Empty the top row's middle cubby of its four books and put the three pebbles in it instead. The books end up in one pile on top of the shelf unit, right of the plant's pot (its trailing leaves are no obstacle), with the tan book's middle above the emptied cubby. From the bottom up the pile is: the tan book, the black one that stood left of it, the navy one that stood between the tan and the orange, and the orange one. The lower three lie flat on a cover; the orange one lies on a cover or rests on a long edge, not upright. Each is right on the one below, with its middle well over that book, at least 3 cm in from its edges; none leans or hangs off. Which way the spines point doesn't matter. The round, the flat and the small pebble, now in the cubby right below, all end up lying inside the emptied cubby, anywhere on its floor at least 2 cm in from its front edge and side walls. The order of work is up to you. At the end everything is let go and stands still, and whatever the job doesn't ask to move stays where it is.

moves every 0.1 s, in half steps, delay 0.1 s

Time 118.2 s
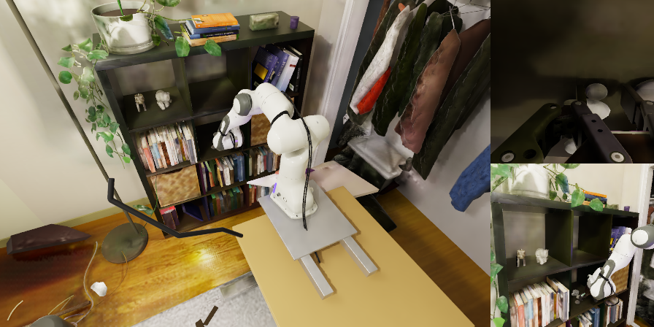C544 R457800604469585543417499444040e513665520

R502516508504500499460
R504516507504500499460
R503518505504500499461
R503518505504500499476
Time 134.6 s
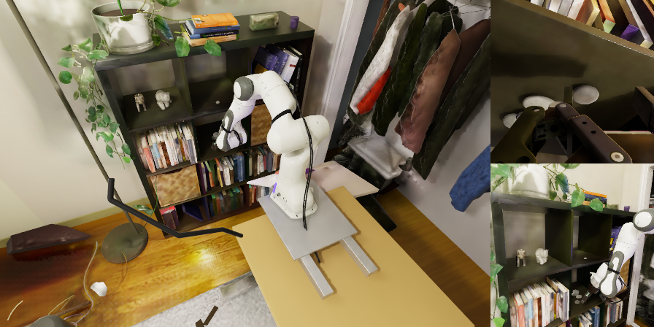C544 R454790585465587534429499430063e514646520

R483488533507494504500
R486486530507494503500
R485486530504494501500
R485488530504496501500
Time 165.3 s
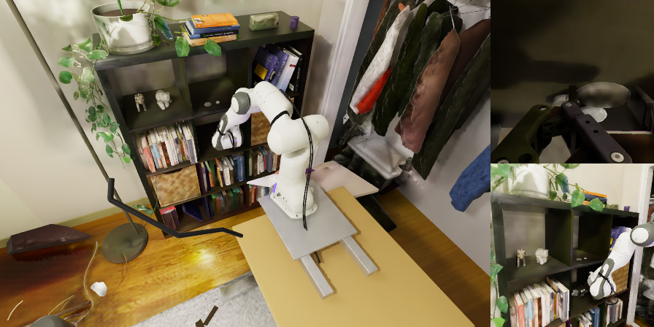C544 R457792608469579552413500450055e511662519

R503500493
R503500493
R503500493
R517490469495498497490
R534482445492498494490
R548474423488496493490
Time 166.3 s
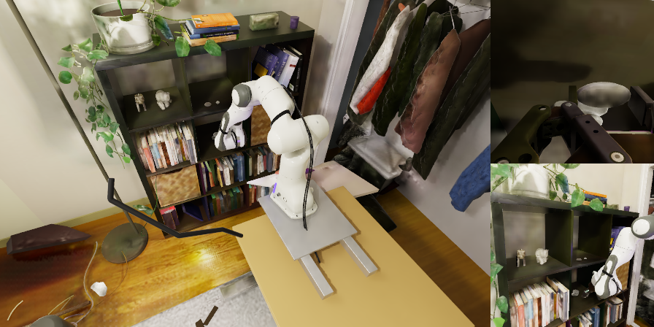C544 R463789598471583549414500449055e512651520

R546470424488494493490
R550466423488494493490
R552462422488496491490
R555458417485494489490
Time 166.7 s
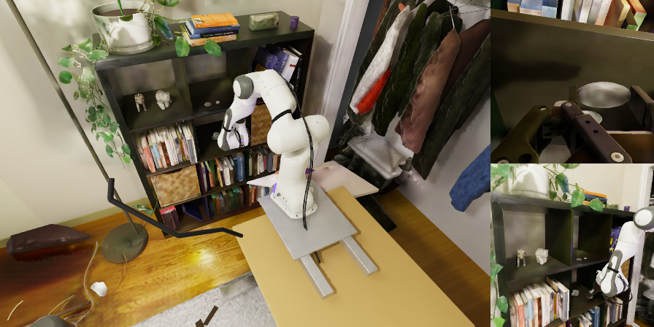C544 R470786588473586543414500448055e514642519

R546462432488494491490
R554438426485494489490
R563416419480494486490
R568386420473494482490
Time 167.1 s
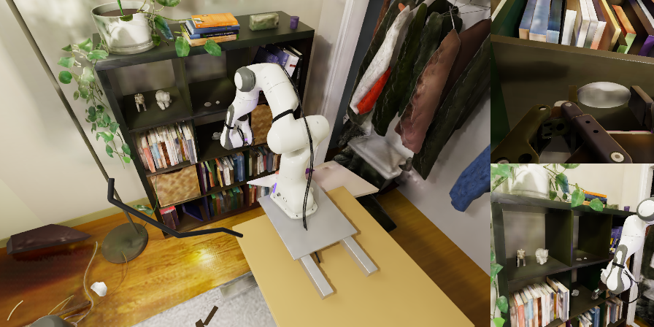C544 R477779577477590537415500448055e517628516

R569358424471494480490
R554380448478494485490
R550368459480496484490
R547366464482496484490
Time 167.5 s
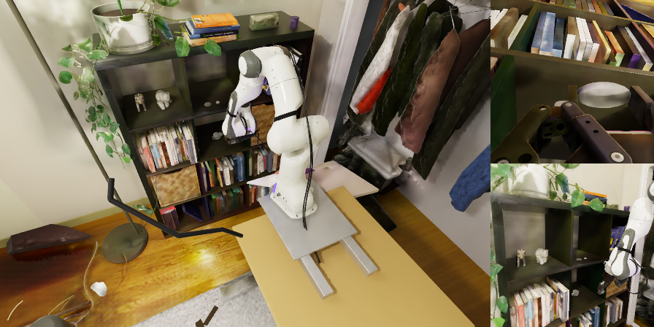C544 R483762569482595526416499447055e522609507

R543356473484496485490
R534338480487498489490
R521328485492498492490
R514324489495498495490
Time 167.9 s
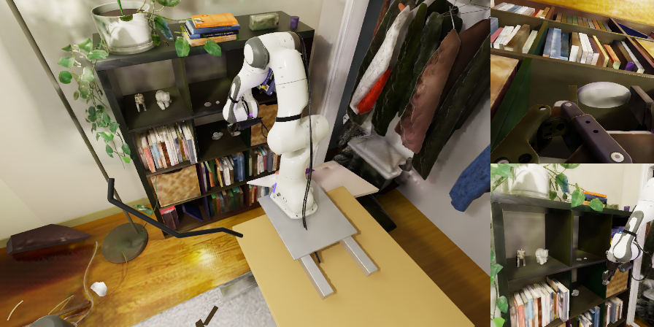C544 R488742567488598518416500446055e528592493

R507324494500500498490
R502326500
R497330507505502503490
R493332516507504504490
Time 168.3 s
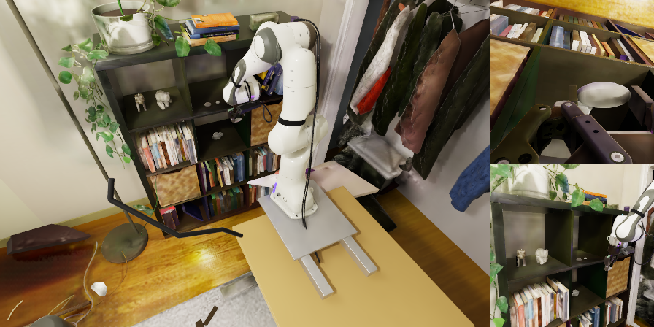C544 R489717567488598518416500445055e536581477

R479354550514506509490
R465378580519506512490
R456428601519506512490
R450474610519506510490
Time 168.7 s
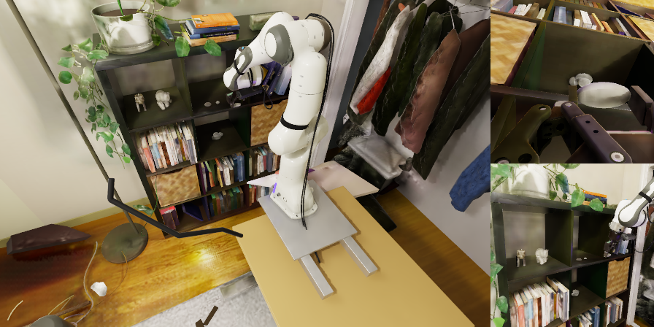C544 R487698573484595526415500447055e542577469

R447506617517508512490
R452522600512506509490
R450534602512506509490
R449534608515506511490
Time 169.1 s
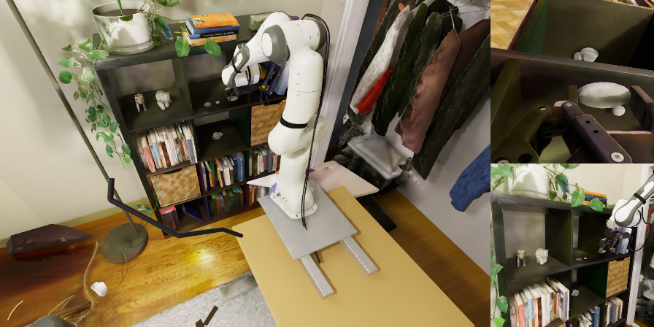C544 R483697583481592533414501449055e539579473

R445532616517504512490
R452526600514502509490
R456534591512500507490
R461536579510500506490
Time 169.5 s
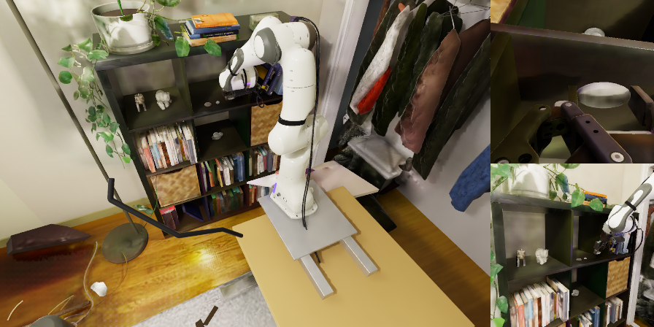C544 R479702594478589541413501451055e533584483

R464536572508500506490
R471528560507500504490
R475528549505500505490
R479526542
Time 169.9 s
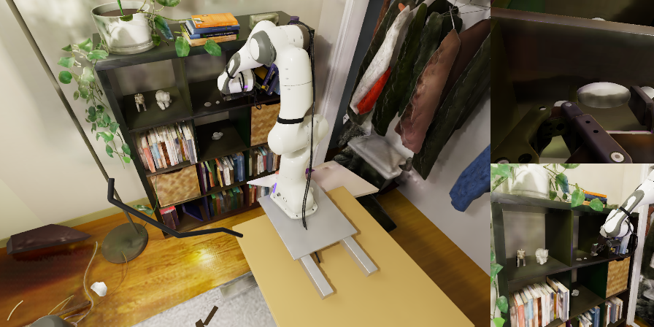C544 R476707600477587543412500452055e530588488

R480526536
R482524535
R481520533
R481520533
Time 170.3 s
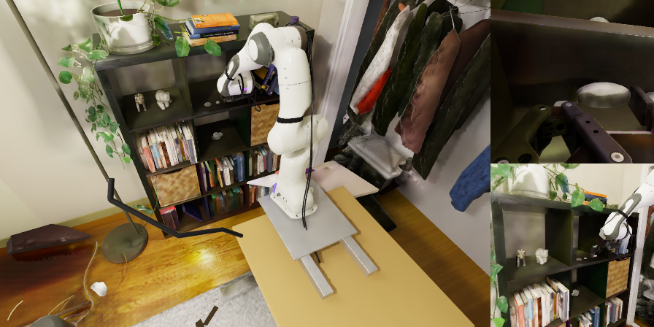C544 R476710600476587543412500452055e529589491

R483520531
R483522531
R483518531
R483514531
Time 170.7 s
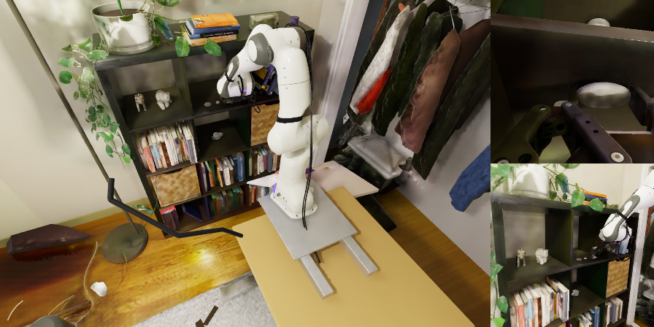C544 R476713601476587543412500452055e529590492

R484510528
R484510526
R486510526
R486510526
R486510526
R486510526
R486510526
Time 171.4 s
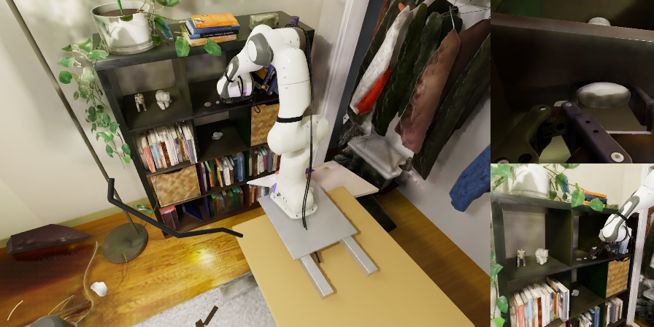C544 R475713601476587544412500452055e528591493

R485510524
R490510519
R494510510
R499510502
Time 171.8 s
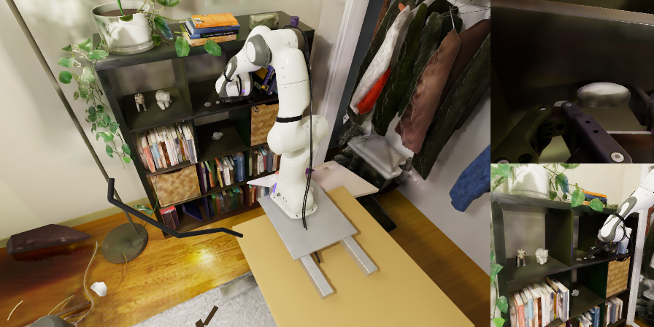C544 R474713605475586545412500452055e528592494

R501510498
R501510496
R501510496
R501510496
R501510496
R501510496
R501510496
R501510496498498499518
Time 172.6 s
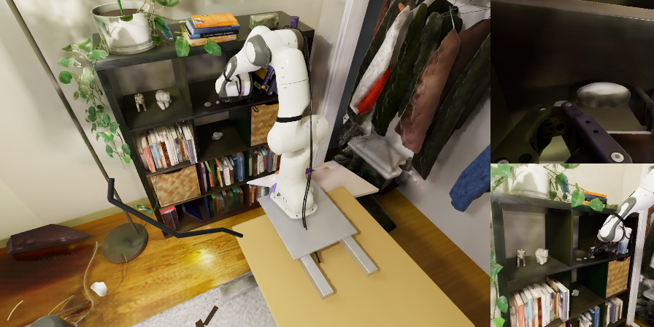C544 R473713605475586545412500452055e527593495

R501510496498498499518
R501510496498500499518
R501508496498500499514
hold
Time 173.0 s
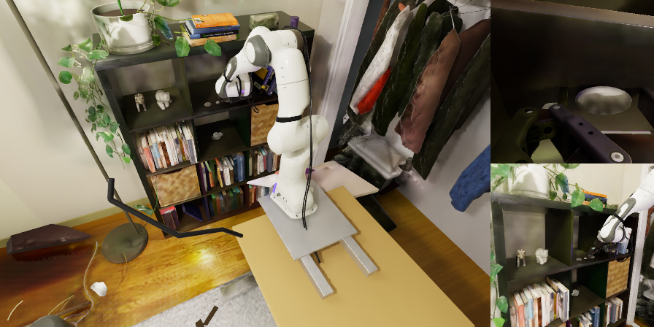C544 R474715604475586544413500451073e527593495

R500490500
R500490500
R500490500
R500490500
R500490500
R500490500
R500490500
R506468488
R511446477
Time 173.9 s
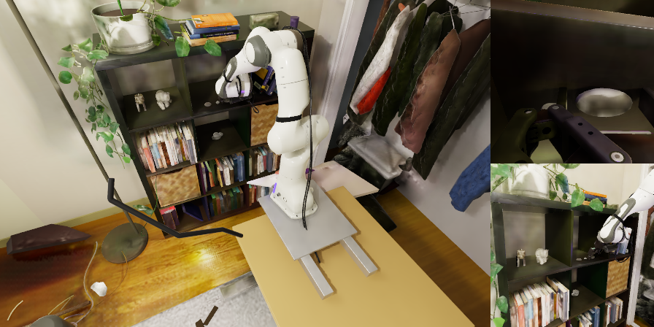C544 R474715605475586544413500451073e528593495

R516424455
R519410434
R521404407
R521404390
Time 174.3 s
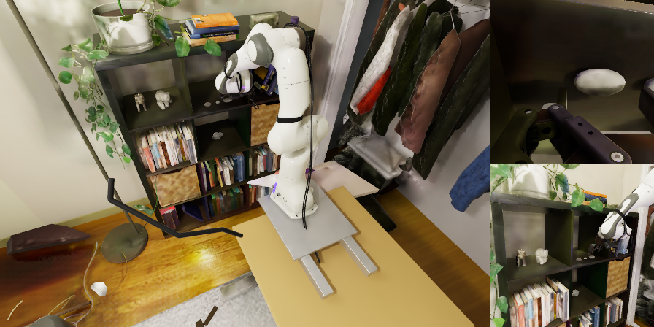C544 R474705602475586545413500450073e530588488

R521408380
R523410378
R523436404
R521462431
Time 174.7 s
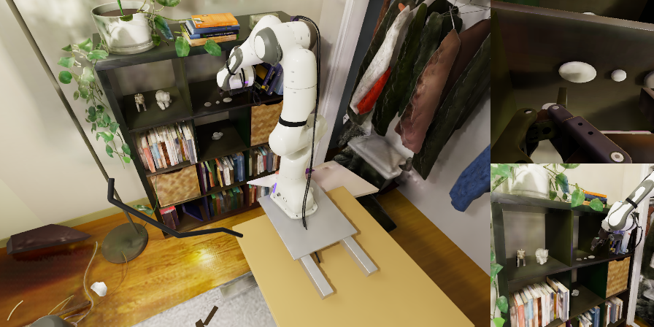C544 R474692589475586544413500450073e535581476

R519484459
R515498476
R510502483
R507500484
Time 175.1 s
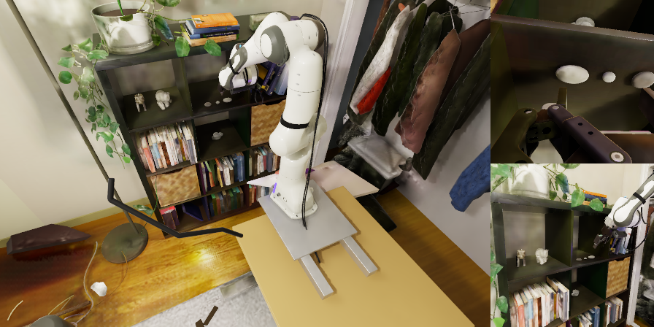C544 R476690586475586544413500450073e539578471

R505500486
R505498486
R504496489
R504496489
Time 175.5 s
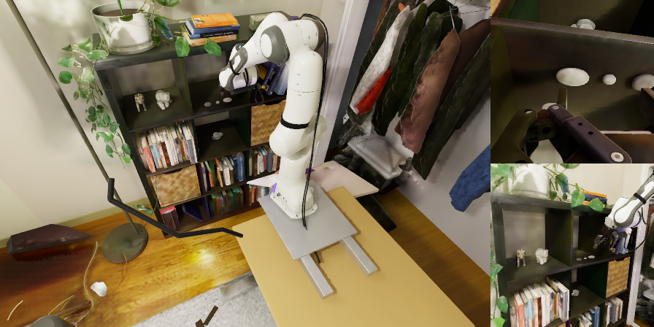C544 R476691585475587544413500450073e539578471

R504496489
R504496489
R504496489
R504496489
R504494489
R502492491
R503492495
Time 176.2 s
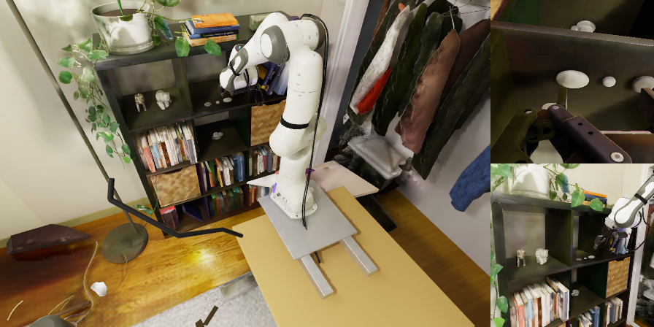C544 R477691584476587543413500451073e539578471

R501494498
R502496500
hold
hold
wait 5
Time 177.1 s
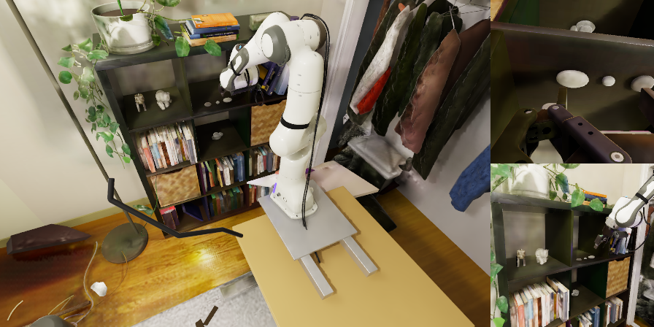C544 R477690584476587544413500451073e539578470

hold
hold
hold
hold
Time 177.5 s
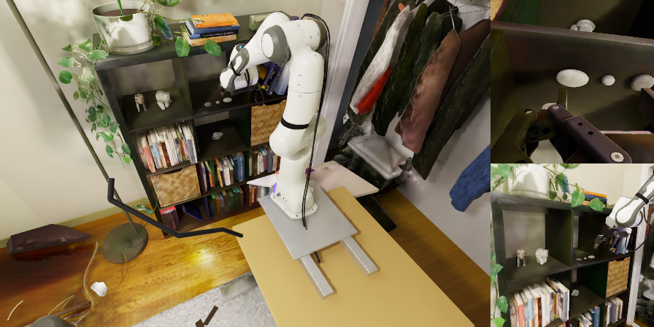C544 R477690584475586544413500451073e540578470

hold
hold
hold
hold
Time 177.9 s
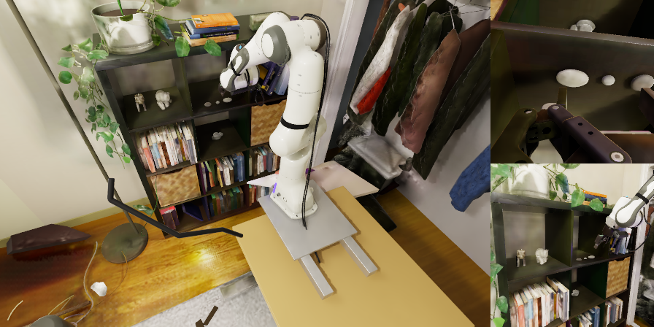C544 R477690584475586544413500451073e540578470

done
